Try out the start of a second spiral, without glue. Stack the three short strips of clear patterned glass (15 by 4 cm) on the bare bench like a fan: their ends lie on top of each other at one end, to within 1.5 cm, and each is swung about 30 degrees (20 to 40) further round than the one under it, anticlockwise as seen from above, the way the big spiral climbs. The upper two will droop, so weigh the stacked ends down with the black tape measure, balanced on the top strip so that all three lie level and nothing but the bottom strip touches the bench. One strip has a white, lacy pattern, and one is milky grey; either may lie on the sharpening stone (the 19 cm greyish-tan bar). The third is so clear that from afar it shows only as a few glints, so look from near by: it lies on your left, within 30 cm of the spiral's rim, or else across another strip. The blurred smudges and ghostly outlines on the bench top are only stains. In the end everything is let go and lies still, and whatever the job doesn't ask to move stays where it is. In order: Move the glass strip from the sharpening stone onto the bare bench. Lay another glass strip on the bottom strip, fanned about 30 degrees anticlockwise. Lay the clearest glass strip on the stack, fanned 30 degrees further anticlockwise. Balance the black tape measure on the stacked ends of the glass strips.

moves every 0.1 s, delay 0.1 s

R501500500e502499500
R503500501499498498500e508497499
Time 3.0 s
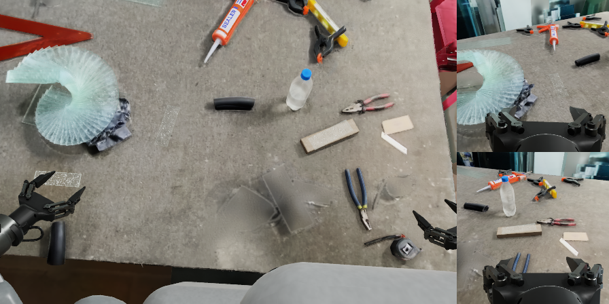C571 R621717294473559576595503531090e579696172 L396711311534558574590504456089e416694184

R507501502498497496500e517493498
R511502504497495495500e525489498
R513502505497493493500e533484498
R517502507496491491500e540479499
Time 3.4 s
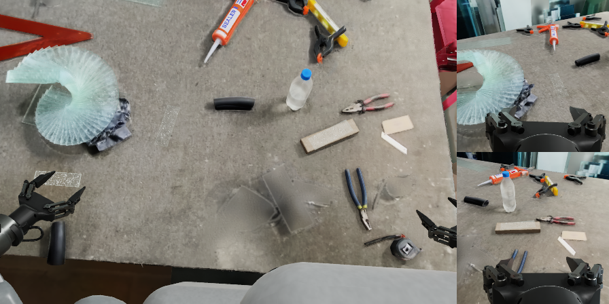C571 R624717295473562573593499536090e585693171 L396711311534558574590504456089e416694184

R518502508495490491500e546474501
R520502511494489490500e551468505
R520502513493487488500e554463509
R520502516493486487500e556458514
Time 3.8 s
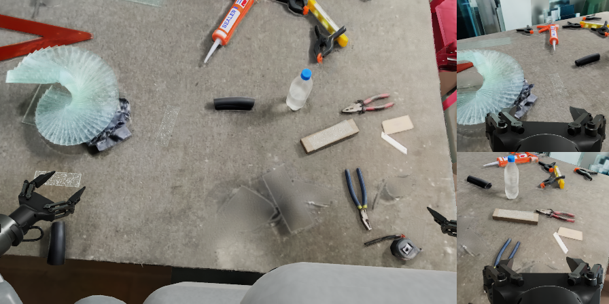C571 R631718299472570565587490549090e603683172 L396711311534558574590504456089e416694184

R519502519492485487500e557452520
R518503521491484486500e556448528
R516503525491482486500e553445536
R512503528491482486500e549443544
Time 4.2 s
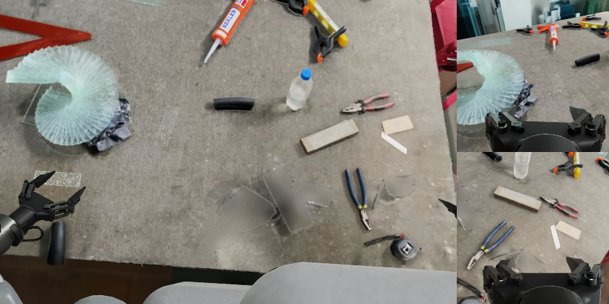C571 R639718306473581552572481567090e624665181 L396711311534558574590504456089e416694184

R509505531491481486500e543441552
R504506534491480486500e537441560
R500508536490480486500e529443567
R494509538490480487500e520446573
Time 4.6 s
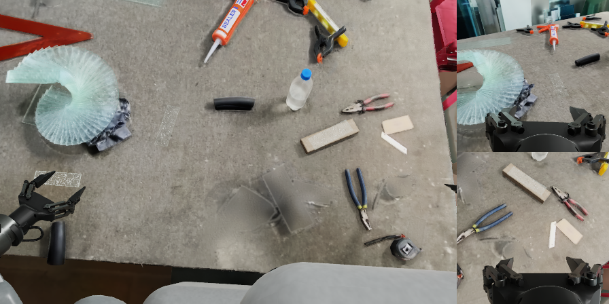C571 R642720319478591536549479584090e639644200 L396711311534558574590504456089e416694184

R489511540491479487500e511451577
R484514541492479487500e502457580
R476517541492479489500e493462582
R473516540492479489500e485467581
